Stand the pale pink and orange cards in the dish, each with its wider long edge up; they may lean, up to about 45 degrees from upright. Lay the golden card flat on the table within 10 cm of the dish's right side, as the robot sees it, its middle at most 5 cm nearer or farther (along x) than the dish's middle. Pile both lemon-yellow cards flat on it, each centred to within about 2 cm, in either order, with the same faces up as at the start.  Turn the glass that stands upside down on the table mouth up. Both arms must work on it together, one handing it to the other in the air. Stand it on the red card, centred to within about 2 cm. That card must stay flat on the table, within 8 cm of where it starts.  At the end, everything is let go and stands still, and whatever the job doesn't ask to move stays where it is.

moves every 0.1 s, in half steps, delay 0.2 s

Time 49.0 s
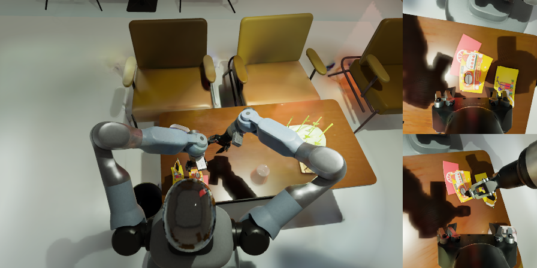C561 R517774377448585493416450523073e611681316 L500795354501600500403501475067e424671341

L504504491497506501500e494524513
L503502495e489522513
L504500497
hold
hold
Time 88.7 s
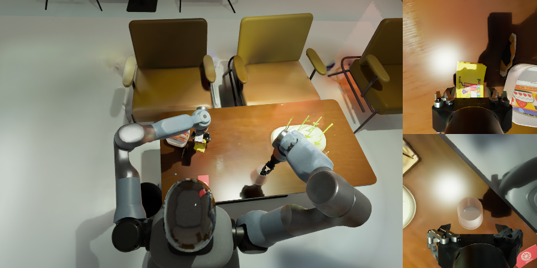C561 R586773350494600503436498423099e586641278 L505809405502599512402500518069e430706355

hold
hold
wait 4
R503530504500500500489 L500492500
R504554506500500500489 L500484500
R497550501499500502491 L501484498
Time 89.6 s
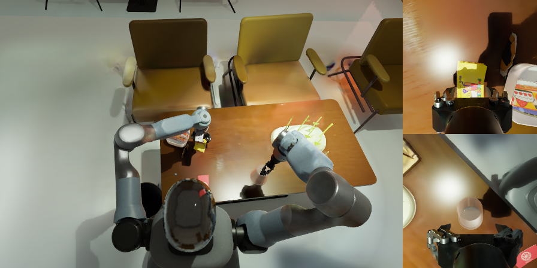C561 R587776351495600503436499423094e588642280 L506808405502599512402500517069e430705355

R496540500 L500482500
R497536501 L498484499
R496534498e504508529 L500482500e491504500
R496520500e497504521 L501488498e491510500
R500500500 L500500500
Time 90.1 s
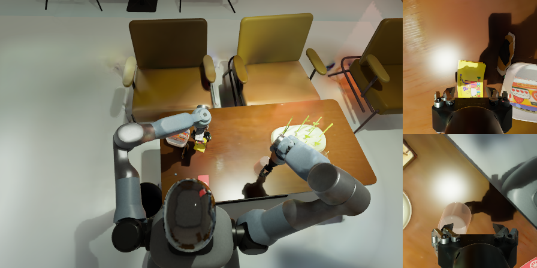C561 R587784352494600504436499423089e590644285 L505804405502599513402500517069e429705355

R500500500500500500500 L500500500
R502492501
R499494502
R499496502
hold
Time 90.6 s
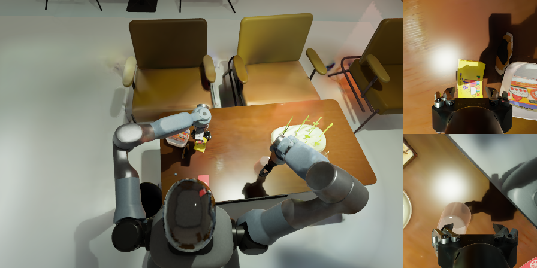C561 R587784352494600504436499423088e589644285 L506804405503599513402500518069e429706355

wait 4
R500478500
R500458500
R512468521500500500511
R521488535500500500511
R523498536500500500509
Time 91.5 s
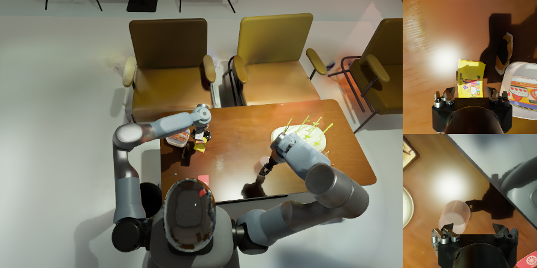C561 R587778353494600504436499423091e588643284 L506804405503599512402500518069e429705355

R513500520
R508500515e493500519
R507500517e492500521
R512500517
R509500513
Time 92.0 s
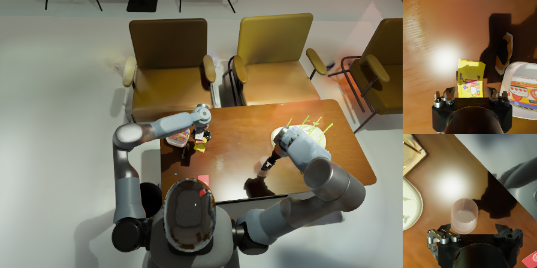C561 R591777359494600504436499423099e588643288 L506804405503599512402500518069e429705355

R504500511
R505500509
R505500509
R505502509
R505502509
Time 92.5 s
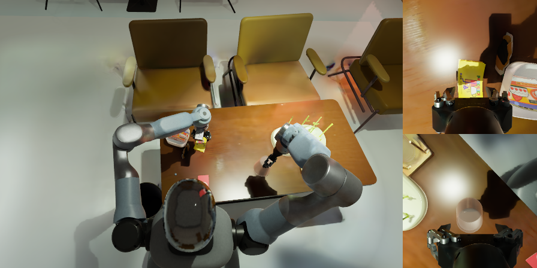C561 R592777362494600504436499423099e587644290 L506804405503599512402500518069e429705355

R503502504
hold
hold
hold
hold
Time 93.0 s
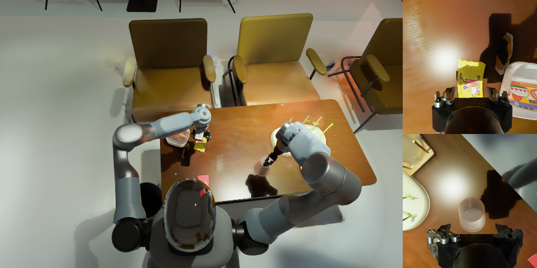C561 R593777363494600504436499423099e588645292 L506804405503599512402500518069e429705355

R499522502497500501489
R498540504496500500489
R499532502498500499491
R497526501
R498528499
R497530496
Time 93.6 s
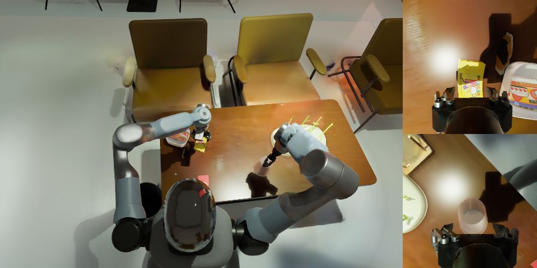C561 R593783364494600503436499423089e589647296 L506804405503599512402500518069e429705355

R496516498
R496514498
R498514499
R499516497e496504513
R498512499e494502513
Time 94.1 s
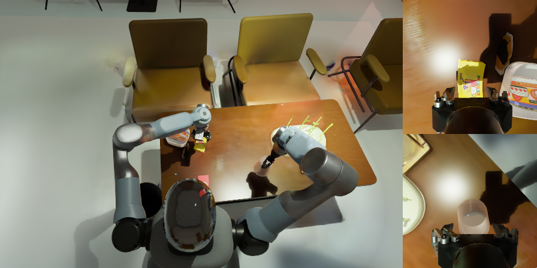C561 R593788364494600503436498423089e590648298 L506804405503599512402500518069e429705355

R502512496
R501512498
R501512498
R499510497
R498504499499502502471
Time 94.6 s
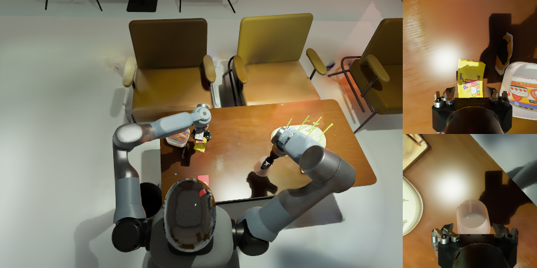C561 R593791364494600502436498423089e590649300 L506804405503599512402500518069e429705355

R498502499499502502471
R500500500500500500480
R500500500500500500485
R500500500500500500485
R500500500500500500485
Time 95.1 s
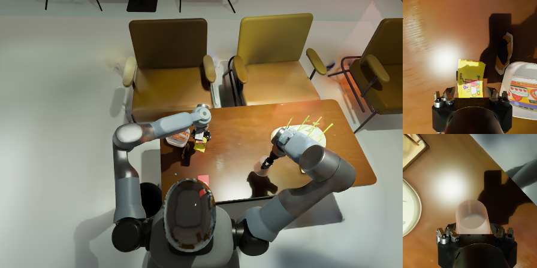C561 R593792363493600502436497423076e590649300 L506804405503599512402500518069e425705354

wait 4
R491472500498502504490 L498490486499500488500
R483444498496504507490 L494478471498500477500
R486432506498504508490 L489474468497502474500
R466452501492510516490 L494470457497504470500
R445472495487514527490e499504511 L493466450495502464500
R436482495484514532490 L489464446494502462500
R438486494484516532490 L490466444494504462500
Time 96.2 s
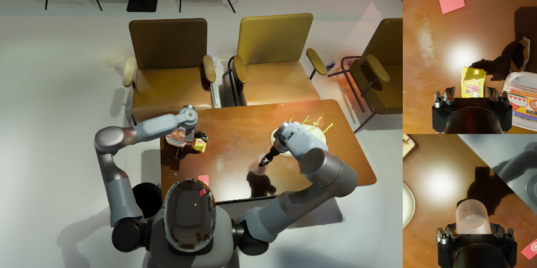C561 R583780362479598495432482429076e590648298 L504797397528595510405526518069e407706348

R437488496485516531490 L491466442494504462464e408512442
R435488492484514532490 L492466443494504462464e416512439
R433486492484514532490 L487466445494504462475
R435486492484516532490e512520521 L487466445494502462492
R432486493484516532490e510520525 L487468445494502462500
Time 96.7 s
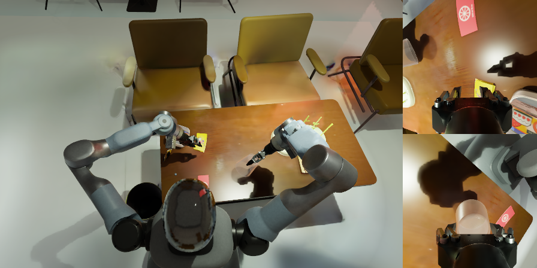C561 R566777359450585486433452443076e594653302 L501787385560580505421559518035e384711333

R436488491482514531490 L490466444494502462500
R434488490482514531490 L489468446493502463500e451516436
R433486492484514532490 L489466446494504462500e459510438
R432486489483514534490 L486468446494502462500
R430486488481516533490 L486470446492502462500
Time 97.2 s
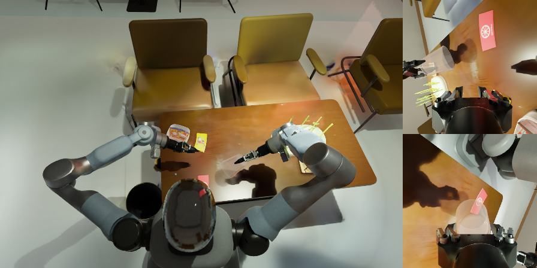C561 R549773358426565484445427461076e599659307 L499776372585553501447583517034e369718316

R430486488481514533490 L488470443492504462500
R429486485483514534490 L488466447494502462500
R458492490489508522490 L492484467495500478500e489490477
R462492490491506518490 L494486472495500482500e495484488
R455488496490510520490 L494478468497502479500
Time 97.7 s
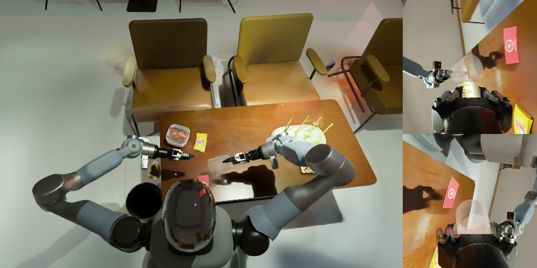C561 R533770355409539487464409479076e605668311 L496768360597523497478597513034e362722303

R456490490489510522490 L491482469495502478500
R475494492494504513490 L496494480497502487500
R479492497495502511490 L496496485498500490500e500488500
R476490499495504511490 L495490484497500487500e500484500
R478492496495506511490e520522496 L496492480496502489500
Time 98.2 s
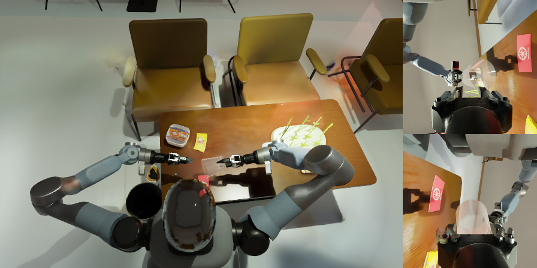C561 R526769354404528490474404486076e608673312 L494763355600509496492599512034e361722301

R482494496496504509490e521522493 L498492486498500490500
R483492498496502509490 L497494487499500493500
R485494499496502507490 L497498487498500495500
R487494498496502507490 L498496490499500493500e502490505
R489494499499502506490 L498496490499500493500e503488508
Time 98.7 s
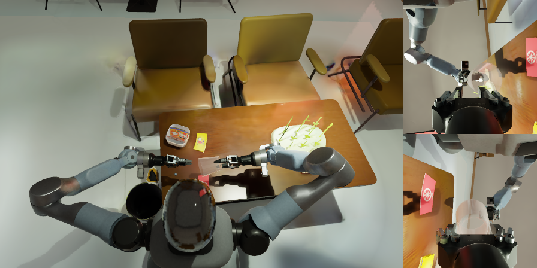C561 R522768354402521492480402491076e610676313 L493761352600501496499599510034e361720300

R489494499499502506490 L500498491
R489494499497502505490 L500496491499502497500
R494494499e510510494 L501498494
R496494500e511506492
R498496499
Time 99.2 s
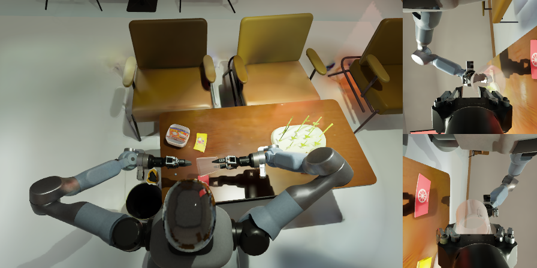C561 R520768354402517493483402493076e611678313 L493760351600497495503599510034e361719301

R498496499
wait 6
L521502499
L537504498
L539502493
L523500494
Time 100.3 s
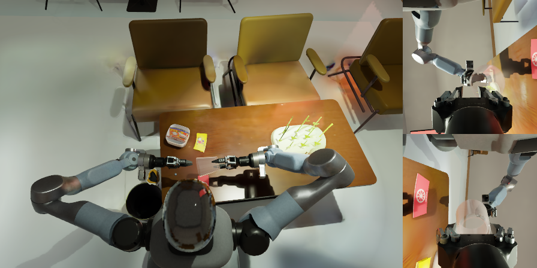C561 R519767353402516493484402493076e612679312 L497761351600497495503599510034e362719303

L518498495
L519500498e510488521
L520500496e511486523
L517500497
L514498498
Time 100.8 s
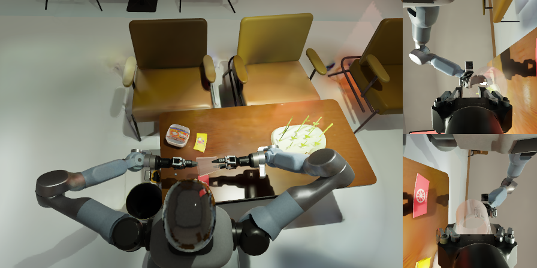C561 R519767353402516493484402493076e612679312 L502762350600497495503599510034e364719308

L513498497
L511498496
L511498496
L511498496
L507498499
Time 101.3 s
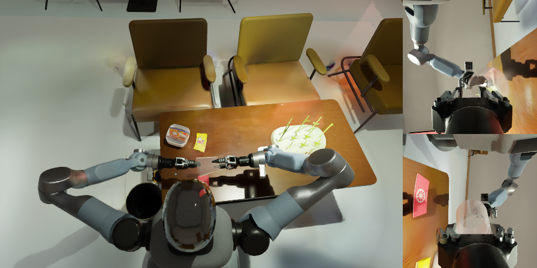C561 R519767353402516493484402493076e612679312 L505762350600497495503599510034e366718311

L504498500501500498466e505492509
L503498499501500498466e504490506
L500500500500500500478
hold
L499504502
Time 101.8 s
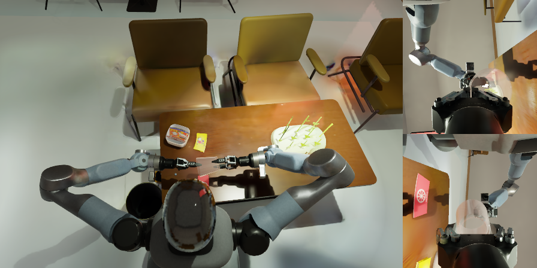C561 R519768353402517493484402493076e612679312 L506761349600496495505599510004e367717312

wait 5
R500500500500500500517
R500500500500500500517
R500500500500500500514
L500494500
L501492498
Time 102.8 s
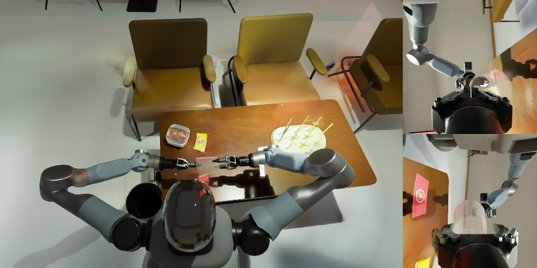C561 R519767353402516493484401493092e612679312 L506763350600497495503599510004e367717312

L501492498
L501492498
R530496502 L501494498
R559490502 L501496498
R565494508 L503502499491494513497
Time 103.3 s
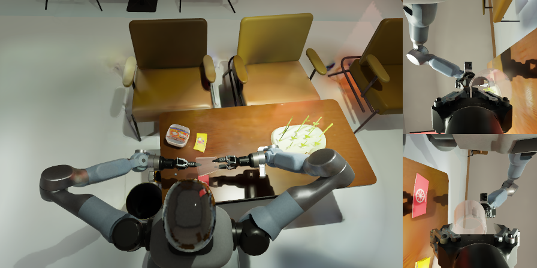C561 R521766353402516492485401493092e613679311 L506762350600497495504599510004e366716311

R555494505 L507510499483490525497
R534498503 L509506491483490530497
R516500503e512508486 L509508491483490530497
R506502501e510508489 L508504493483490530497
R505500503 L508508493481490529497
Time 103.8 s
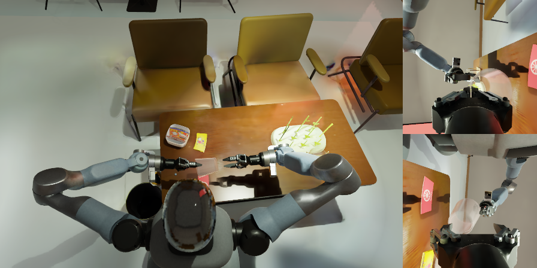C561 R532765354402516493484402493092e615679307 L507765350598518503483598495004e365711308

R504500500 L508506493483490530497
R505500498 L508510493483490530497e513450511
R507502499 L508508493483490530497e520446519
R507502499 L505512494482490531497
R506502501 L507510495485490531497
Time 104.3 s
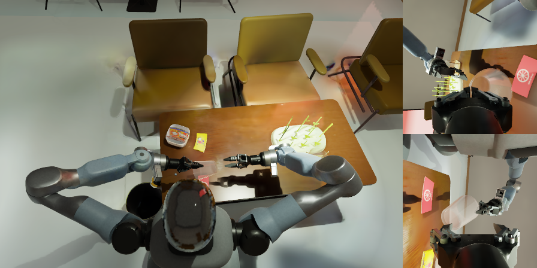C561 R533764354402516493484402492092e617679305 L508768350589545508459587474004e367701308

R506502501 L509510495485490531497
R507502499 L507510495482490531497
R507502499 L505510498482490531497
R507502499 L505508503485490531497
R506502501 L506508505485488531497
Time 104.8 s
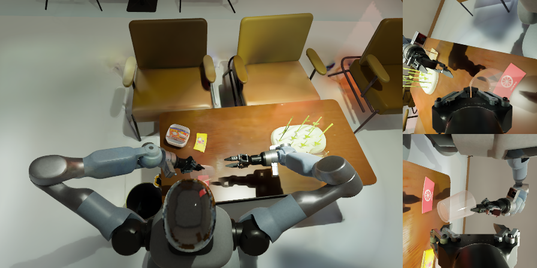C561 R534764354402516493484402493092e617679305 L510772348572569506441566454004e376688317

R506502501 L506510505485488531497
R507502499e506506492 L506510505483490530497
R505502498e509506491 L506510505482488531497
R504502500 L505508509484488532497e586450533
R504500500 L505508507483488530497
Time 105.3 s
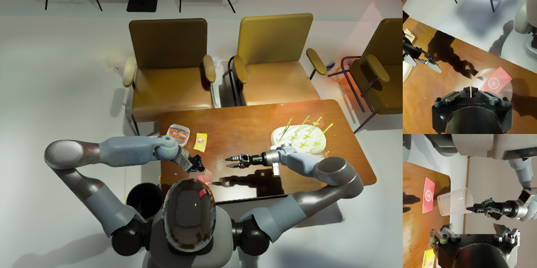C561 R535764354402516493484401493092e617680304 L512775347549587500432538438004e394676327

R506500501 L505510509483488530497
R506500501 L505512507482488531497
R507502499 L508512506482488531497
R507502499 L508516506483486530497
R506502501 L508518506483486530497
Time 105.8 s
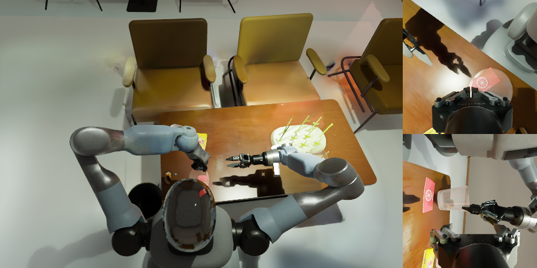C561 R535764354402516493484402492092e618680303 L513779347524596488432507427004e415668335

R506502501 L504526506488492521497
R505502498 L503528508493494510497
R505502498 L496526503494496508497
R503502499 L498520499495498506497
R503502499 L499516502497498505497
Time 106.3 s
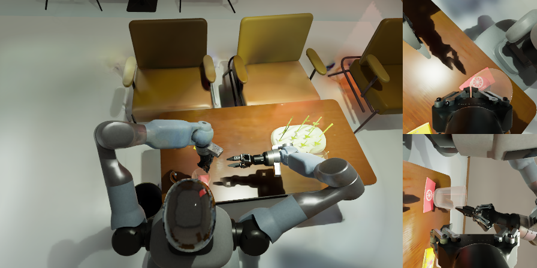C561 R536764354402516493484402492092e618680303 L514784348510597479438490422004e429669340

R503502499 L497512501
R503504499 L498510499e497518512
L497510501e492520512
L499510497
L498510499
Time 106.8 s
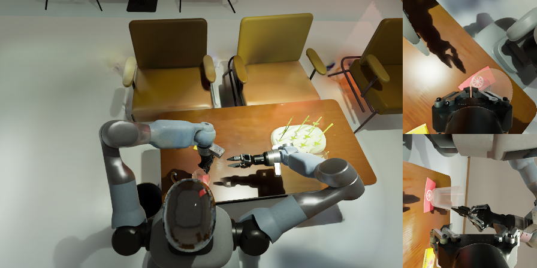C561 R536764354402516493484402492092e618680303 L514787348508597479438488422004e431671342

L497508501
L496504500
L496502500
hold
hold
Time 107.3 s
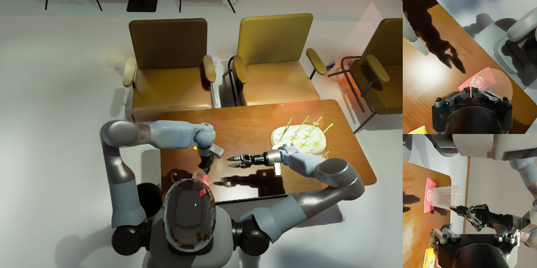C561 R536764354402516493484402493092e618680303 L514789348508597478439487422004e431673343

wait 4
L500500500500500500521
L500500500500500500521
L500500500500500500517
L500500500500500500505
hold
hold
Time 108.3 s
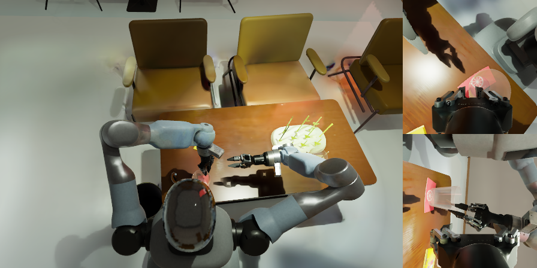C561 R536764354402516493484402493092e618680303 L514789348508597478439487422023e430671342

hold
L498466508
L497432516
L502402519503498499537
L504392511503498499537
L505430507501500498526
L505476507501500498508
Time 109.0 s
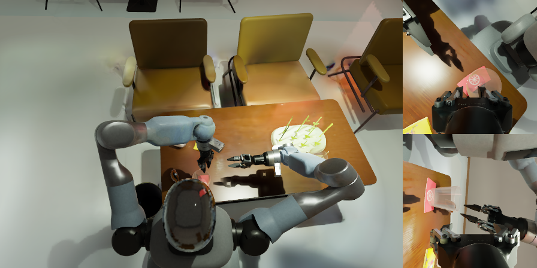C561 R536764354402516493484402493092e618680303 L513771349507597478439486422055e429667338

hold
hold
hold
hold
hold
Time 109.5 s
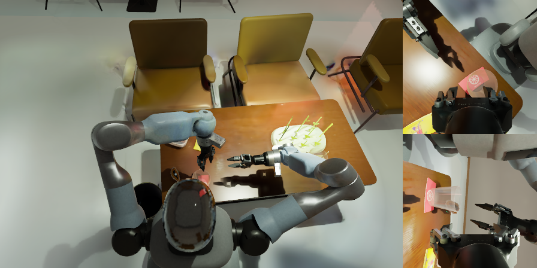C561 R536764354402516493484402493092e618680303 L513769350507597478439487422059e428664336

hold
hold
hold
hold
hold
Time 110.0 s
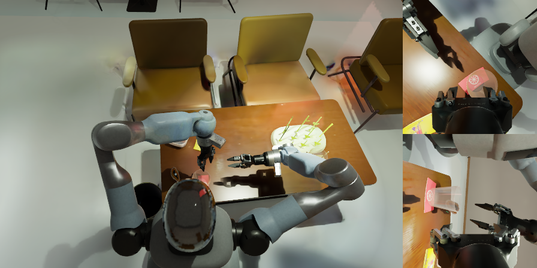C561 R536764354402516493484402493092e618680303 L513769350507597478439487422059e429664336

hold
hold
hold
hold
hold
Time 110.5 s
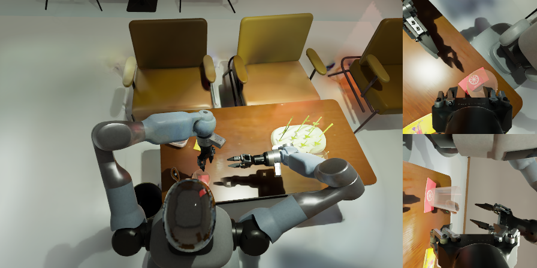C561 R536764354402516493484402493092e618680303 L513769350507597478439487422059e429664336

done
